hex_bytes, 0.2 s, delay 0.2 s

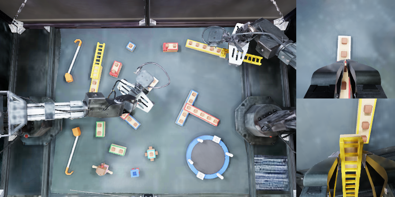R 316 761 265, 1 100 0, 24 0 97, 30. L -18 782 127, 38 83 41, 78 -4 -63, 0. Camera 853, -1 99 11, 100 1 0

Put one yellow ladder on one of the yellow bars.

80E84B85F80380080FFFF800800800800800800FFF
